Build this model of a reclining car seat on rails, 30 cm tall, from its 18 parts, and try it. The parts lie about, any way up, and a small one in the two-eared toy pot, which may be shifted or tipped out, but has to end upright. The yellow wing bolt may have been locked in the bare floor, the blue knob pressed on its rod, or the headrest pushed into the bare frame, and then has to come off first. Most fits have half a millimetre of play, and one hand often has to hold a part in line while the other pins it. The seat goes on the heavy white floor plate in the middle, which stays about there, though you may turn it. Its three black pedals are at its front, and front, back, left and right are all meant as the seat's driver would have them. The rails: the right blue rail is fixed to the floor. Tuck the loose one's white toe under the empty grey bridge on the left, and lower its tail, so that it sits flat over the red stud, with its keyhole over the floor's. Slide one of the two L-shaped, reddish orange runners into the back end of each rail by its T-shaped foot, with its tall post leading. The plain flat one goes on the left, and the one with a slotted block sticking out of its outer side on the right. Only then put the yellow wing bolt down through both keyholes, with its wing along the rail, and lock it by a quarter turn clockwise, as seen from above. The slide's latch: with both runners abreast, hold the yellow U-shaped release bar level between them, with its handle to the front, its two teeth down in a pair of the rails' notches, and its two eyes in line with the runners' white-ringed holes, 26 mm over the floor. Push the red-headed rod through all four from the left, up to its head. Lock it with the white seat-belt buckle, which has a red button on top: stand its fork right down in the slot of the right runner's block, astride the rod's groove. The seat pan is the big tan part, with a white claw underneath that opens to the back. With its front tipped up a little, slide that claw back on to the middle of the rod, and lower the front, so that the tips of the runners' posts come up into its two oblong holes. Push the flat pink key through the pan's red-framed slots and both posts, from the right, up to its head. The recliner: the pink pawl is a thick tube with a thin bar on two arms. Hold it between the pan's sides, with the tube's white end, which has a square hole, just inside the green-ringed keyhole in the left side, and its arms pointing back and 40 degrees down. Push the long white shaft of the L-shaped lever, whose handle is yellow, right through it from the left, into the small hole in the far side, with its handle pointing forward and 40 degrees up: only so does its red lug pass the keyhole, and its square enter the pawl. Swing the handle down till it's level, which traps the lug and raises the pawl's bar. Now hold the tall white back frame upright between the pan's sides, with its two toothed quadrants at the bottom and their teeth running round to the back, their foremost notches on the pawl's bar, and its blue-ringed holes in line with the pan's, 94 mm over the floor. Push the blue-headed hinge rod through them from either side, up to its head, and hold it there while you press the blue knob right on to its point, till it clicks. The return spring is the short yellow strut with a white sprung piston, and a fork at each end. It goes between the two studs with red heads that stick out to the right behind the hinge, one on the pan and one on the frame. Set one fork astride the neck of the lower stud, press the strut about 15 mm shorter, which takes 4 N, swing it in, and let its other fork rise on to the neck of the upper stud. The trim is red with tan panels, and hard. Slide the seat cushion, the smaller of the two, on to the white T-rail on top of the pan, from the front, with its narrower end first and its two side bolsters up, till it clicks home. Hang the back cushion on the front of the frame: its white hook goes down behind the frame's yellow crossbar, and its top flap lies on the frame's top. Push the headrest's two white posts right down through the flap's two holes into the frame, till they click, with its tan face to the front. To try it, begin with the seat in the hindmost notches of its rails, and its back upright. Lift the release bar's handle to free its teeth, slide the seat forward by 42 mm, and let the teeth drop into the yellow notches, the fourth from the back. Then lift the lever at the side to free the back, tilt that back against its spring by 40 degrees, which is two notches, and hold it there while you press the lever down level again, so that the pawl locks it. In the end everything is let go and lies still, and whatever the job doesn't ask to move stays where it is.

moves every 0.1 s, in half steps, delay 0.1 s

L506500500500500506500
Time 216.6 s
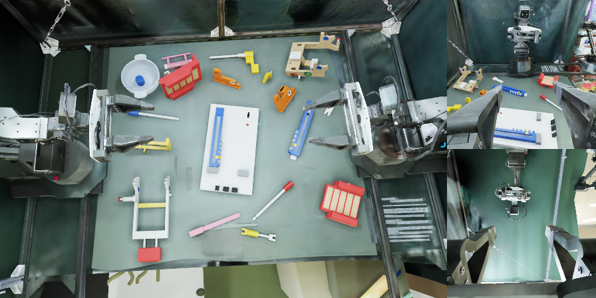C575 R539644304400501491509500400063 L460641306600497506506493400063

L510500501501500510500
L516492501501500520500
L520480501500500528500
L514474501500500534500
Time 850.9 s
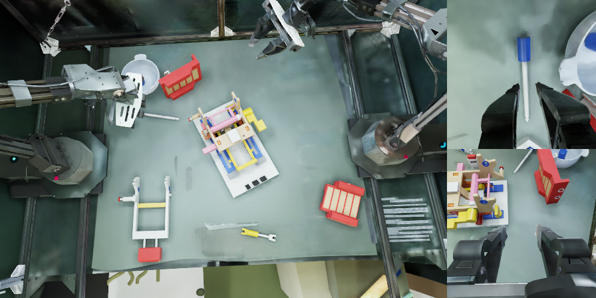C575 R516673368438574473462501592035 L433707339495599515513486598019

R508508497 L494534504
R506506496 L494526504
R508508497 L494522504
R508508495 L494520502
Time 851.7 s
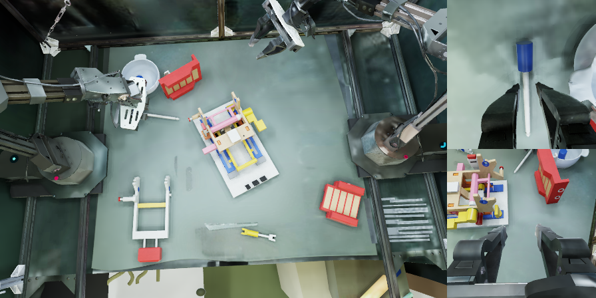C575 R516673368438574473462501592035 L433713340494599515513486598019

R508508497 L496512502
R508508495 L494508502
R508508495 L494506500
R508508495 L494504500
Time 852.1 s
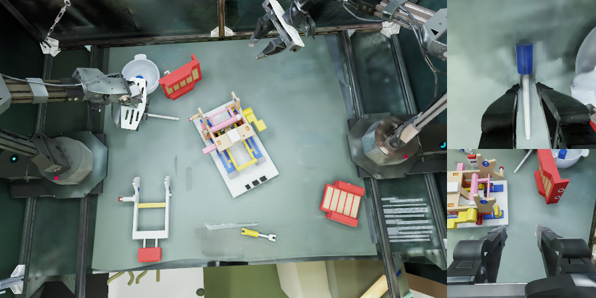C575 R516673368438574473462501592035 L433714340494599515513486598019

R506508496 L494504500
R508508497 L494504498
R508508495 L494504500
R508508497 L494504500
R508508497 L494504498
R508508495 L494504498
R508508495 L494504500
R506506496 L496502500
R508508497 L496502500
R508508497 L496502500
R508506497 L496502500
R508508495 L496502500
R508508495 L496502500500498504480
R508508495 L496502500500498504480
R508508495 L496502500500500504492
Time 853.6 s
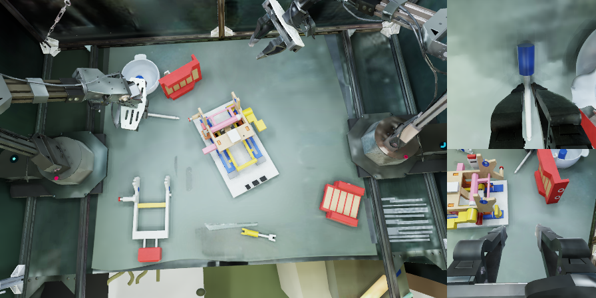C575 R516673368438574473462501592035 L433715340493599515512486598006

R508508497 L498502498498500502494
R506506494 L496502500498500502494
R504506496 L498502500498500502494
R504504498
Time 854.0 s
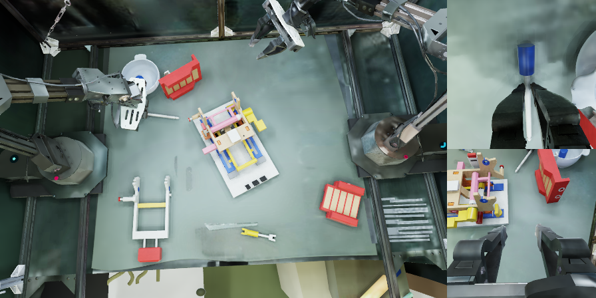C575 R516673368438574473461501592035 L433715340493599515512486598006

R504504496
R504506496
R504504496
R504506496
R504504496
R504504496
R504502498
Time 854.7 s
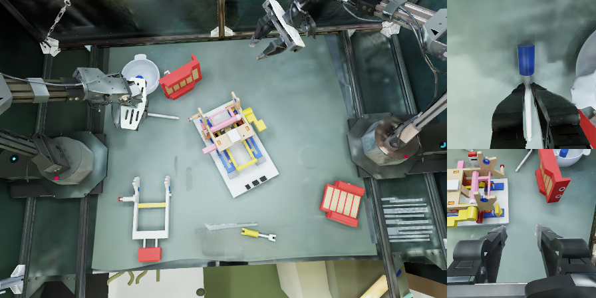C575 R516673368439574473461501592035 L433715340493599515513486598006

R502502498
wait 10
L498490500
L498478500
L500454502
L506430506
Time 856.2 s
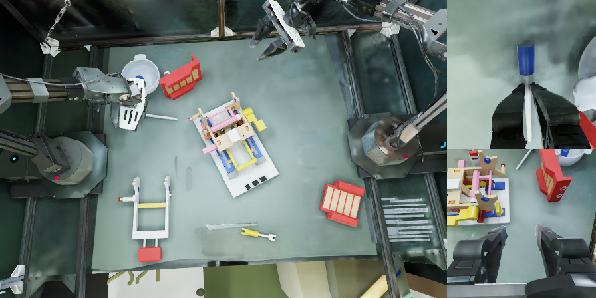C575 R517674367439574473461501592035 L431713339490599513513489599006

L515418511504504494494
L521418511502508494494
L535428516502520494494
L547436521502532492494
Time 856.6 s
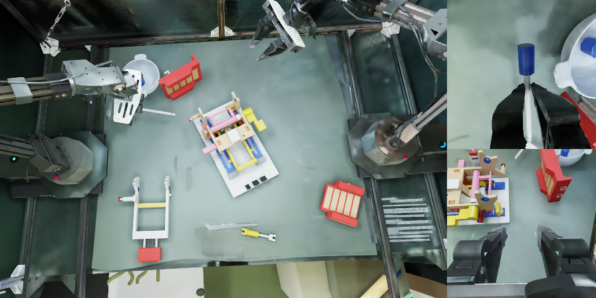C575 R517674367439574473461501592035 L433701340491599512519489598006

L555440523502538492494
L557442524502540492494
L559444524504540492494
L559444524504540492494
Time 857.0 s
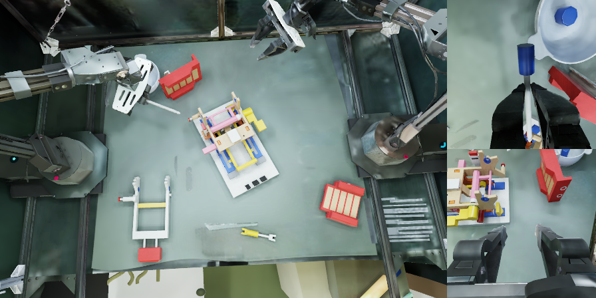C575 R517674367439574473460501592035 L441692343497599514542489590006

L557444520504542492494
L555442517504542492494
L555442515504542492494
L555440515507542490494
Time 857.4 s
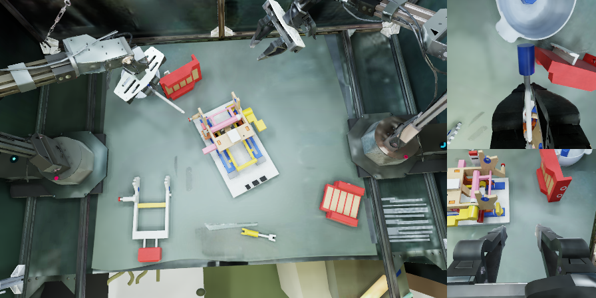C575 R517674367439574473460501592035 L448684346502599514564488576006

L553438513507542490494
L551438513508542493494
L549438513508542493494
L549438511509542491494
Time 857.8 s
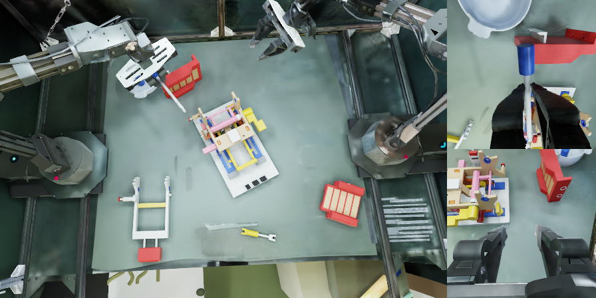C575 R517674367439574473461501592035 L455676349508599514582486556006

L548438509509542491494
L548436509511542491494
L546436509511542491494
L546434507511542491494
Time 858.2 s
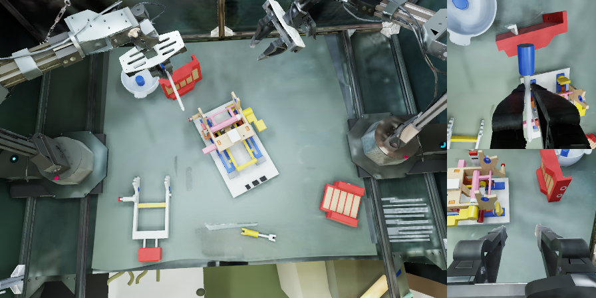C575 R517674367439574473461501592035 L461669350513598514593483532006

L546446507513542491494
L546456509513542491494
L550478509513542491494
L553492511513540491494
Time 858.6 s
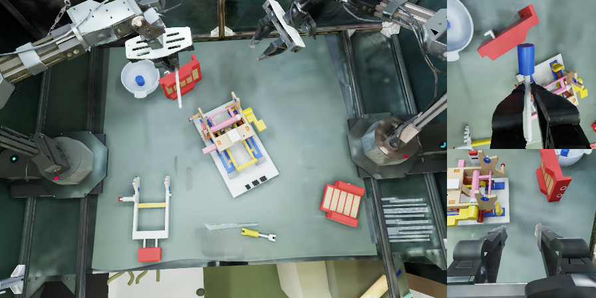C575 R517674367439574473461501592035 L467664352518597514598481506006

L553502513515540491494
L555502511517542489494
L555502513517542489494
L557502514517540489494
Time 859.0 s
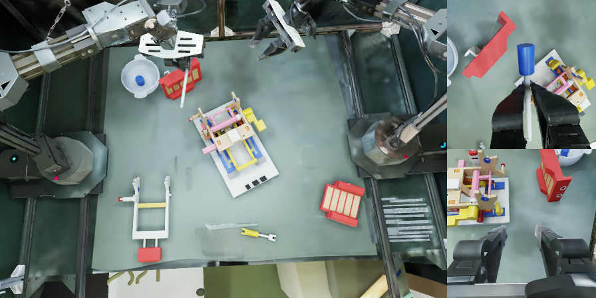C575 R517674367439574473461501592035 L474669354523596514596480479006

L557500514517540489494
L557500512517540489494
L557500512519540487494
L557500512519540487494
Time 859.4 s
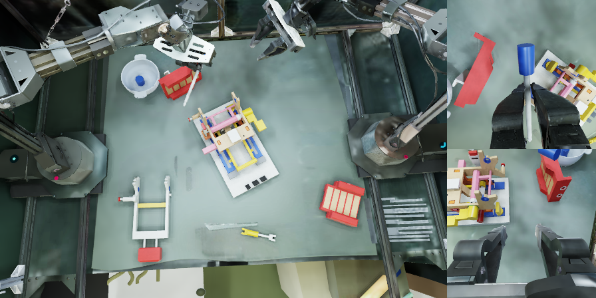C575 R517674367439574473461501592035 L481674356528595514587481454006

L557498512521540487494
L557498512521540489494
L559498512521540489494
L560498510521540487494
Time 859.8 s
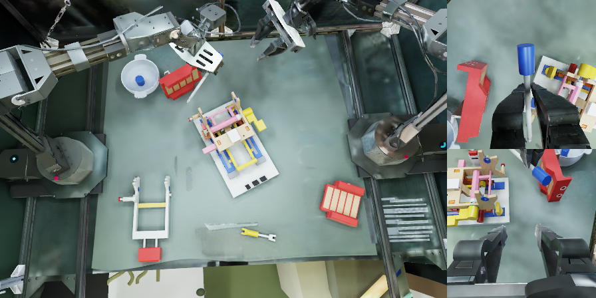C575 R517674367439574473461501592035 L488680359533593515572485432006

L558496510521538487494
L554492509521534487494
L546486505517524489494
L540480506515520489494
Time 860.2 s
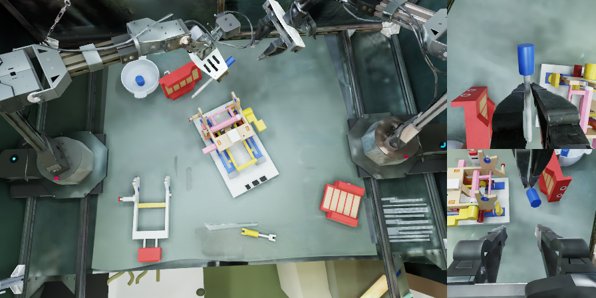C575 R517674367439574473461501592035 L494685360538591515556491418006

L538478504515518489494
L536478504513516489494
L534476502513514489494
L532472502511512489494
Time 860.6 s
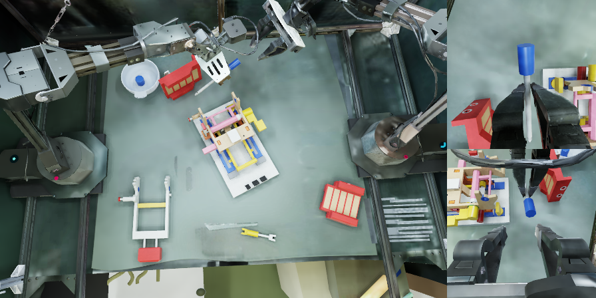C575 R517674367439574473461501592035 L497687361540590516547495412006

L532472502511514489494
L532472502513514489494
L530470502511510489494
L526468500507506488494
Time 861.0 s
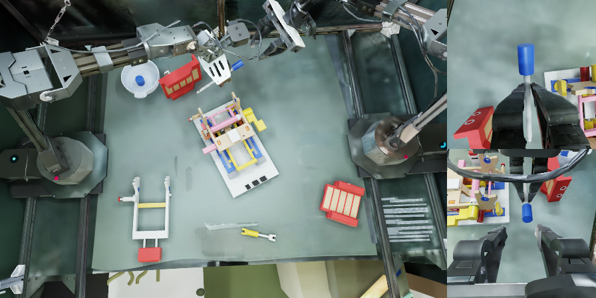C575 R517674367439574473461501592035 L499689362541590516541498409006

L522466499507504490494
L520464501507502490494
L520464501505500490494
L520464499505500488494
L520464499505500490494
L518466499505500490494
L518464497505502490494
L518464499505502490494
L518464499505500490494
L518464499505500490494
L518464499505500490494
L518464499505502490494
L518464499505500490494
L518464501505500490494
L518464499505500490494
L518464499505500490494
L518464499505500490494
L518464499505500490494
L518464499505500490494
L518464499505500490494
L518464499505502490494
L518464499505502490494
L518464499505500490494
L518464501505500490494
L518464501505500490494
L518464501505500490494
L518466501505500490494
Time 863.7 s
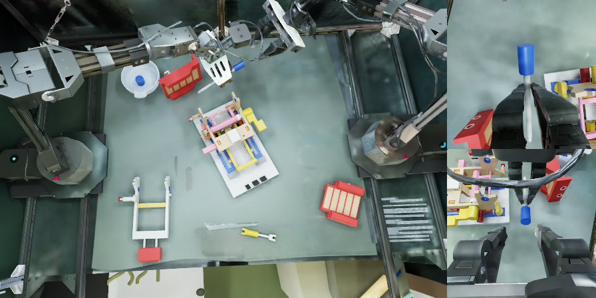C575 R517674367439574473461501592035 L500689362542589516540498408006

L518462501505500490494
L518464501505500490494
L518464501505500490494
L516464499505500490494
L518464501505500488494
L518464501505500490494
L516464501505500490494
L516464501505500490494
R496502498 L516464501505500490494
R494504498500500504500 L516464501505500490494
R490512499498500506500 L516464501505500490494
R486520499496500506500 L516466499505500490494
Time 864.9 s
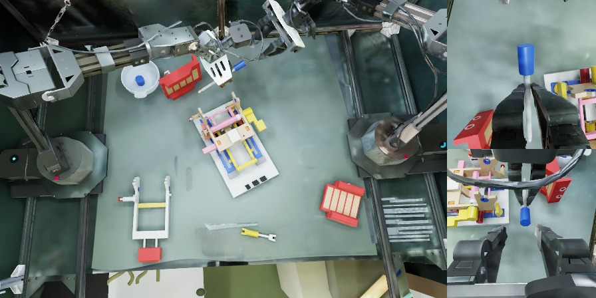C575 R516674367437573473460500592035 L500689362542589516540498408006

R484524497496500506500 L516466499505500490494
R486524495 L514468499505500490494
R490518497 L514468499504500492494
R490518495496500502500 L512468499504500492494
